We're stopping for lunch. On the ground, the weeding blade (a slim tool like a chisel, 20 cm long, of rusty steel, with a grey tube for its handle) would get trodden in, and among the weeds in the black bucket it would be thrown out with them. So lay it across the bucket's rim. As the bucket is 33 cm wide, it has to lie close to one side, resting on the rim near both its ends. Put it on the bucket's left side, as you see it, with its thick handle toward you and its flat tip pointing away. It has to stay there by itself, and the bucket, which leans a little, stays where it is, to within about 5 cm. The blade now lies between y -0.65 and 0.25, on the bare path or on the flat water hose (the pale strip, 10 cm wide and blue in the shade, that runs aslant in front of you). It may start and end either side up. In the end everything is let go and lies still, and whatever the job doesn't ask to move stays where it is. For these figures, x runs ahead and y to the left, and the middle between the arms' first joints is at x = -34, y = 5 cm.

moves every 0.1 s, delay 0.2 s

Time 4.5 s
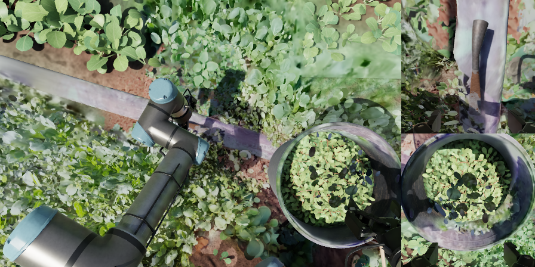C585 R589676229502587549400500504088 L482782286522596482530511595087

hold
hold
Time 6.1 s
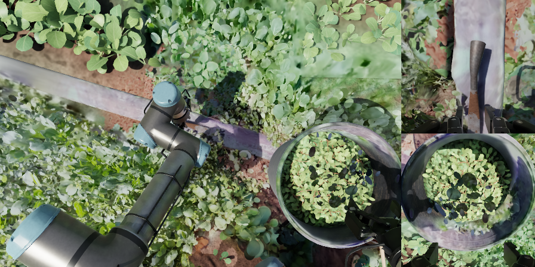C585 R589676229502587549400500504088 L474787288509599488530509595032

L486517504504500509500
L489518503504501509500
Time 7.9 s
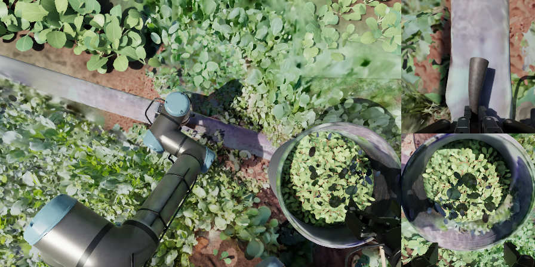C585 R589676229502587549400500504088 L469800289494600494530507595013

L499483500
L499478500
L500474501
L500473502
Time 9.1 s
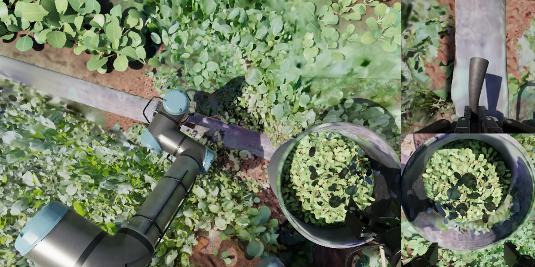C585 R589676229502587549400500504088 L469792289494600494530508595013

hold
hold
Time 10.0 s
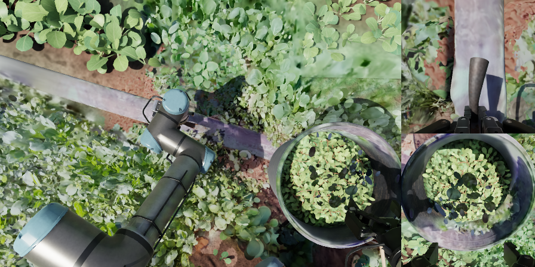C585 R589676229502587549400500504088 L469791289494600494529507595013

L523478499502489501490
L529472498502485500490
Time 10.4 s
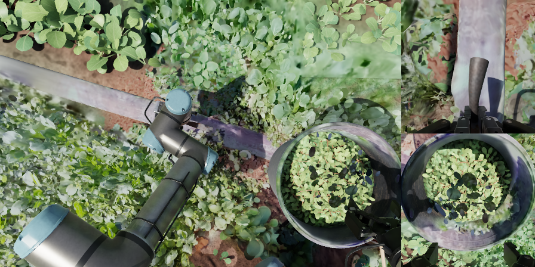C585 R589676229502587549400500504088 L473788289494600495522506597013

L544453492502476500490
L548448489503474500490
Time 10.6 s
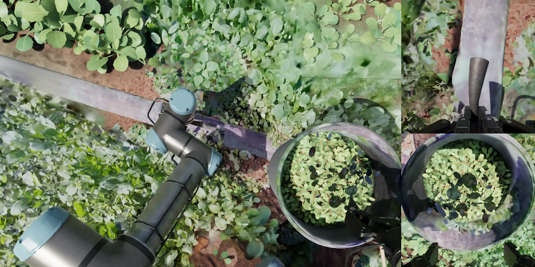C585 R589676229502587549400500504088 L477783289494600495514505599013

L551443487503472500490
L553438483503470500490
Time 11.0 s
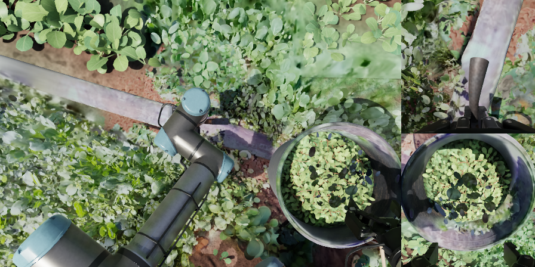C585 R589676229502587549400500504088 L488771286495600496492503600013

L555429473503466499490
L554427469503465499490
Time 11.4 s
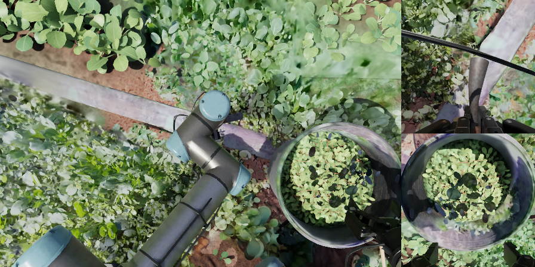C585 R589676229502587549400500504088 L501754281496600498465501594013

L546426460502465499490
L543427459502466499490
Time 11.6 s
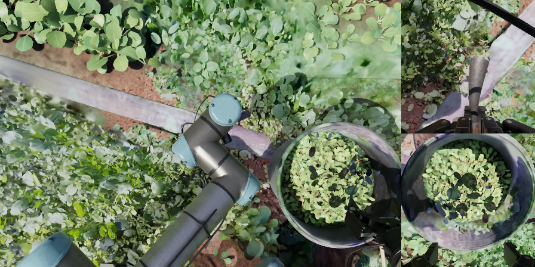C585 R589676229502587549400500504088 L507745277497600498451500587013

L539428457502466499490
L535430457501467499490
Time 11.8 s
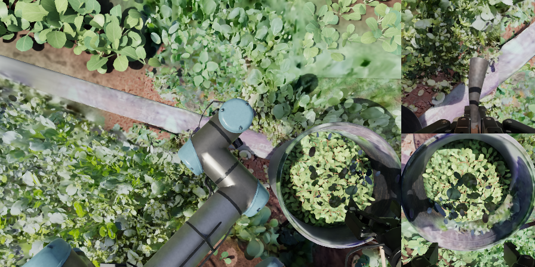C585 R589676229502587549400500504088 L513736272497600499439499579013

L531433457501469499490
L528437458501470498490
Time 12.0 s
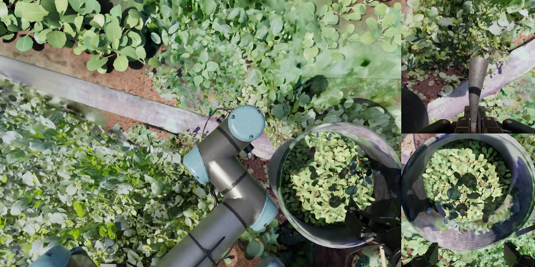C585 R589676229502587549400500504088 L517728267498600499428499570013

L524442459501473498490
L520447461501475499490
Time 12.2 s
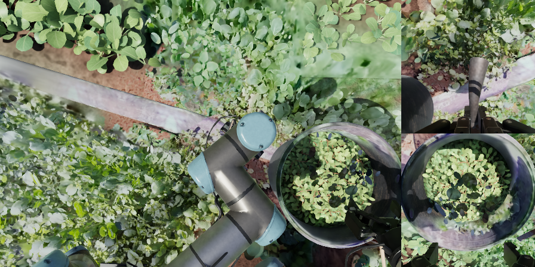C585 R589676229502587549400500504088 L521720262498600499420499560013

L517452464501477499490
L513458468500480499490
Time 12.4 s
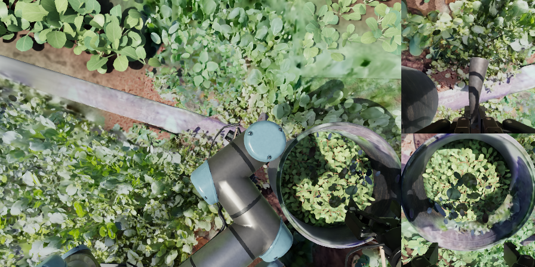C585 R589676229502587549400500504088 L524713257499600500413499550013

L510465473500483499490
L508472479500487499490
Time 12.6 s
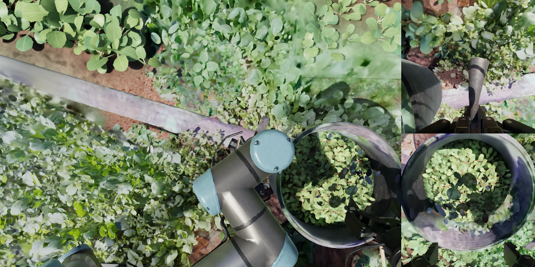C585 R589676229502587549400500504088 L526707253499600500409499541013

L506480484500491499490
L504487490500494500490
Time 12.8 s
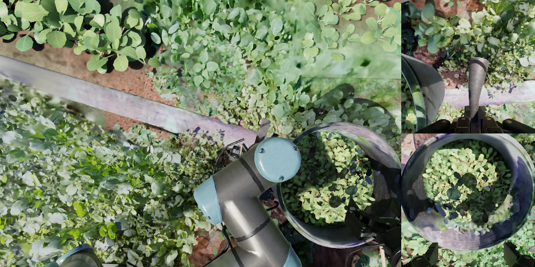C585 R589676229502587549400500504088 L527703250500600500406500535013

L502492494500497500490
L501496497
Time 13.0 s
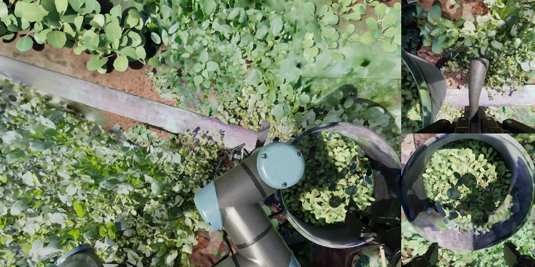C585 R589676229502587549400500504088 L527701248500600500405500532013

L501498498
L501499499
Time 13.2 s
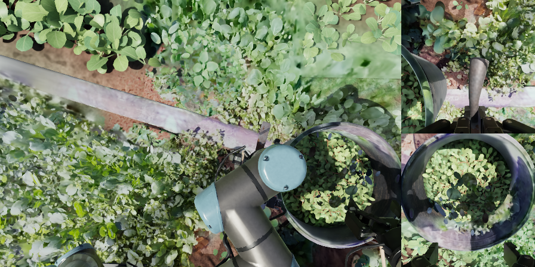C585 R589676229502587549400500504088 L527700248500600500405500531013

hold
hold
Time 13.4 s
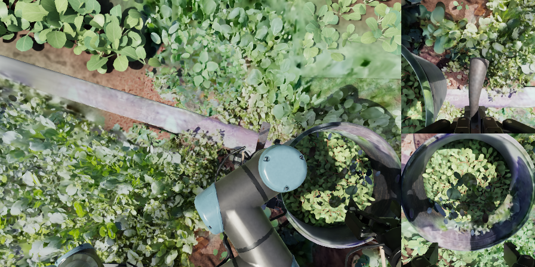C585 R589676229502587549400500504088 L528700247500600500405500530013

L507499496501498499490
L522499487501492497490
L541498475502485493490
L560497461502478490490
L571497450501474488490
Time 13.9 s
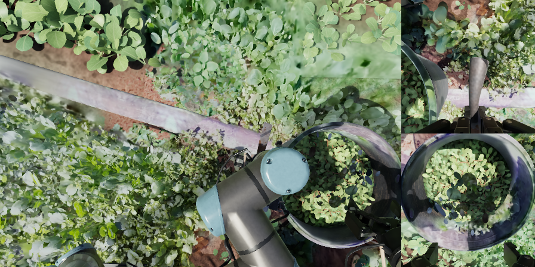C585 R589676229502587549400500504088 L531700246501600501404501527013

L572496447500474488490
L559497454499478490490
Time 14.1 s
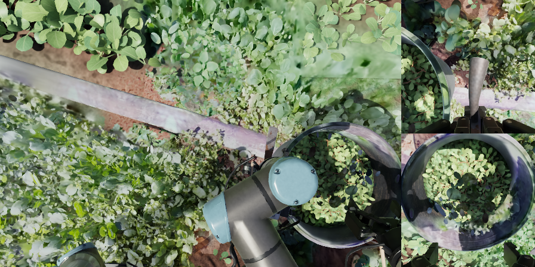C585 R589676229502587549400500504088 L538699241506600502402505517013

L541498467499485493490
L524499479499491495490
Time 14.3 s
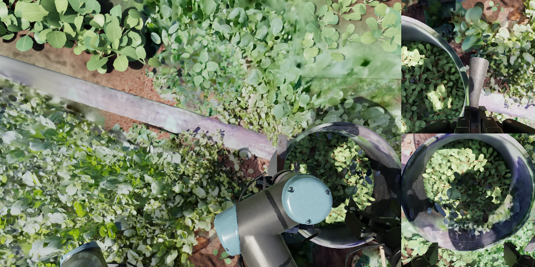C585 R589676229502587549400500504088 L547699234511599503401510506013

L512500489499495497490
L506500495
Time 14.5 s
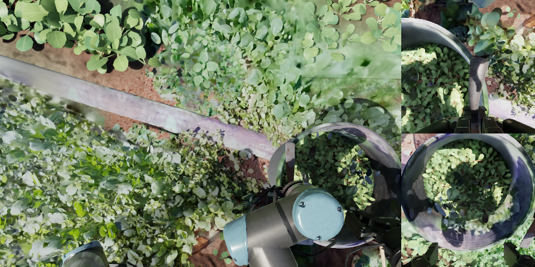C585 R589676229502587549400500504088 L552698231513599504401513500013

L502501498
hold
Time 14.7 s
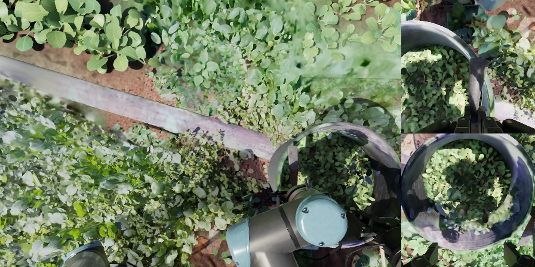C585 R589676229502587549400500504088 L553698230514599503401514499013

hold
hold
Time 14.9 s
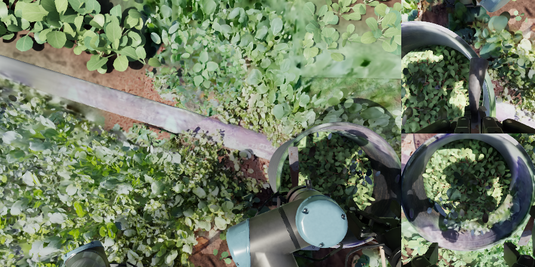C585 R589676229502587549400500504088 L553698229515599503401515498013

hold
hold
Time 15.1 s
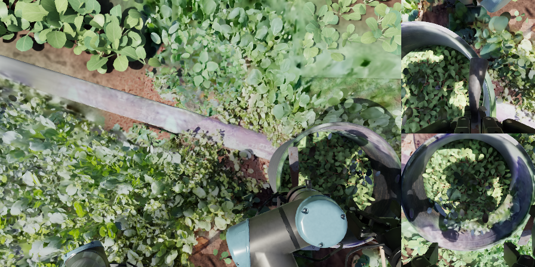C585 R589676229502587549400500504088 L553699229515599503401515498013

hold
L500503500
L500506501
L500508501
L500509501
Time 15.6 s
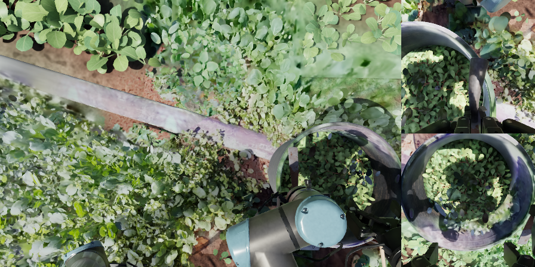C585 R589676229502587549400500504088 L553699229515599503401515498013

L500509501500501501490
L500509501
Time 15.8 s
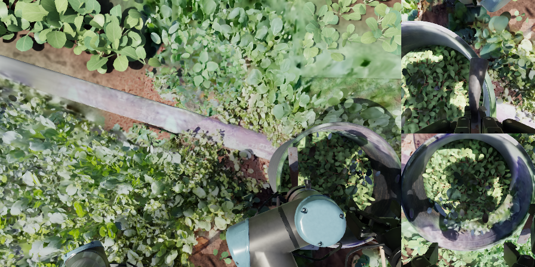C585 R589676229502587549400500504088 L553700229515599503401515498013

L500509501
L500509501
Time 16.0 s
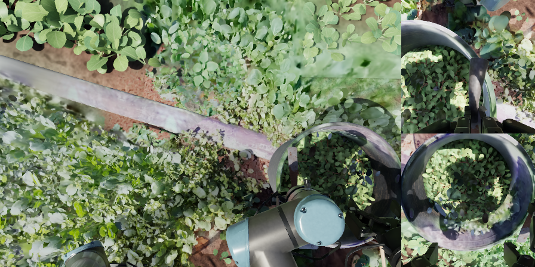C585 R589676229502587549400500504088 L553701229515599503401515499013

L500509501
L500508501
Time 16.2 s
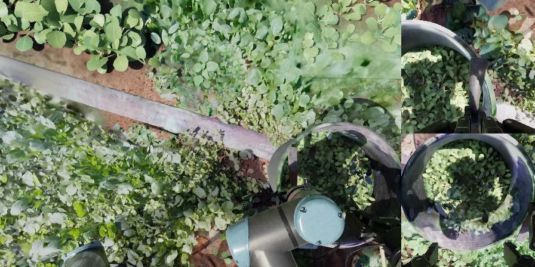C585 R589676229502587549400500504088 L553702229514599503401514499013

L500507501
L501507501
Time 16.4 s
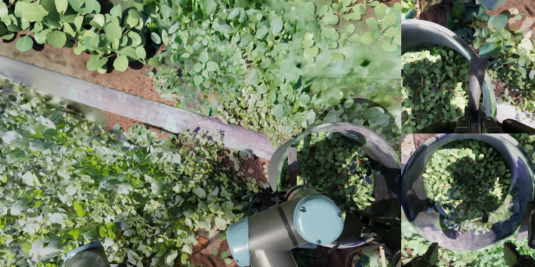C585 R589676229502587549400500504088 L553702229514599503401514499013

L501506501
L501506501
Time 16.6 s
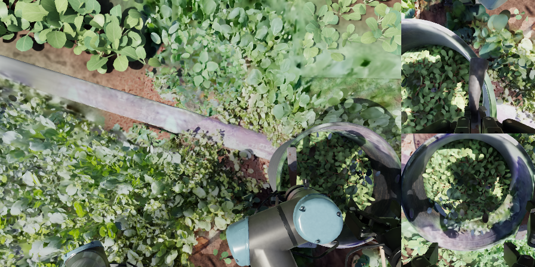C585 R589676229502587549400500504088 L553703229514599503401514499013

L500506501
L500506501
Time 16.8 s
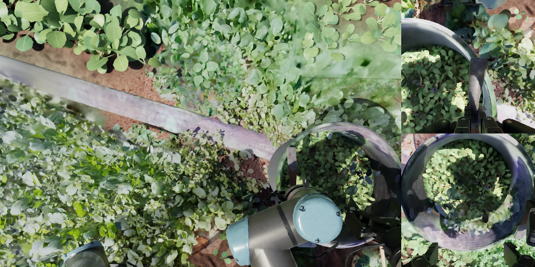C585 R589676229502587549400500504088 L553704229514599503401514499013

L500506501
L500506501
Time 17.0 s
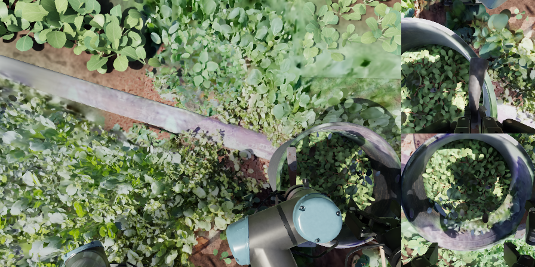C585 R589676229502587549400500504088 L553704229514599503401514499013

L500506501
L500506501
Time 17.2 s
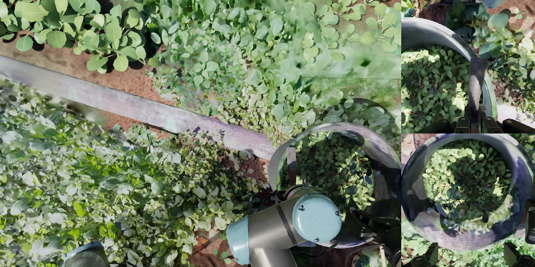C585 R589676229502587549400500504088 L553705229514599503401514499013

L500506501
L500506501
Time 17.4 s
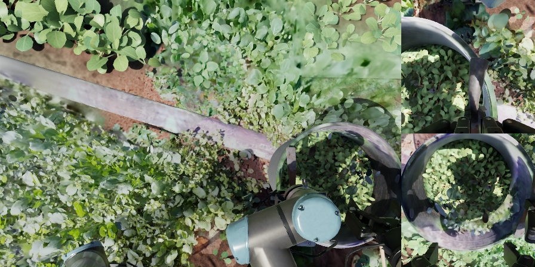C585 R589676229502587549400500504088 L553705229514599503401514499013

L500505501
L500504500
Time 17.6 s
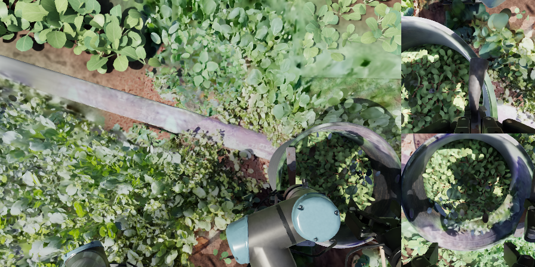C585 R589676229502587549400500504088 L553705229514599503401514499013

L500503500
L500502500
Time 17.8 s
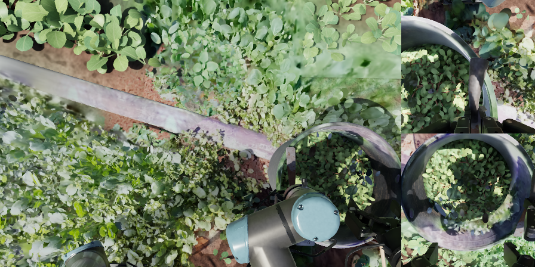C585 R589676229502587549400500504088 L553706229514599503401514499013

hold
hold
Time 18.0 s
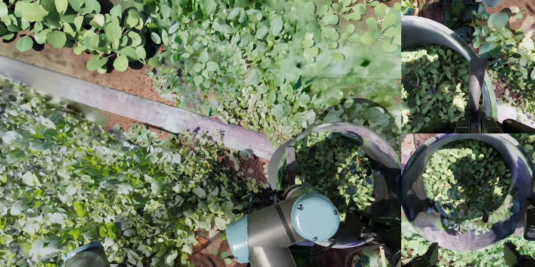C585 R589676229502587549400500504088 L553706229514599503401514499013

hold
L501499500500500500520
L501498500500500500520
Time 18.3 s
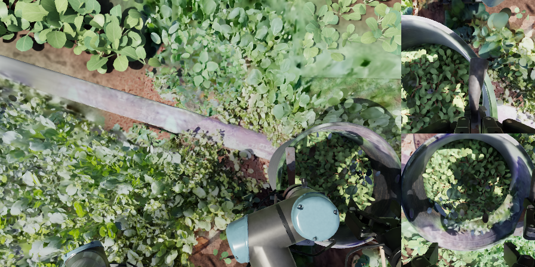C585 R589676229502587549400500504088 L553706230514599503401514499013

L500498500500500500520
L500497500500500500520
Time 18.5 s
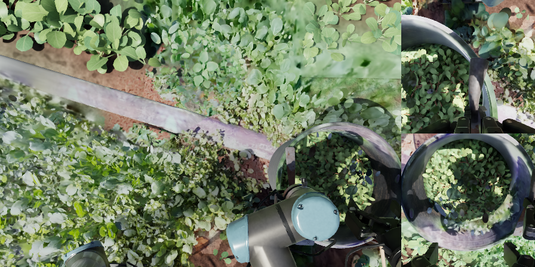C585 R589676229502587549400500504088 L553706230514599503401514499017

L499492500500500500510
L499487500
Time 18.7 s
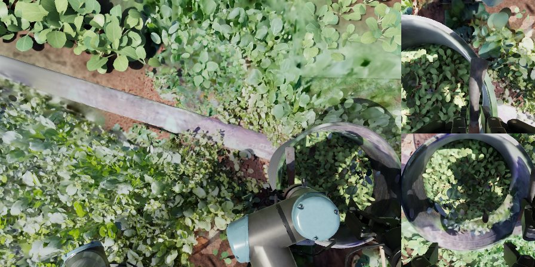C585 R589676229502587549400500504088 L553706230514599503401514499033

L498482500
L497479499
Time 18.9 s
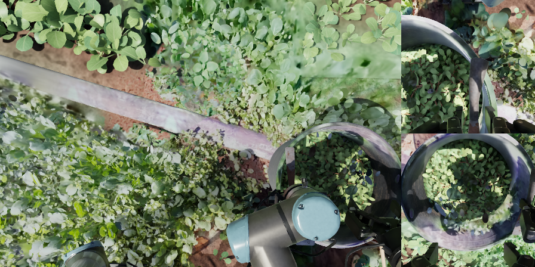C585 R589676229502587549400500504088 L553706230514599503401514499033

L495477499500500500540
L492476500500500500540
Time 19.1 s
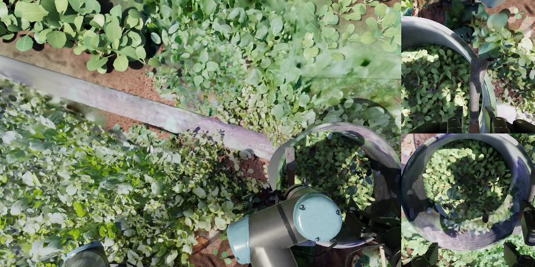C585 R589676229502587549400500504088 L553704230513599503401513499032

L490475500500500500540
L489475501501500500540
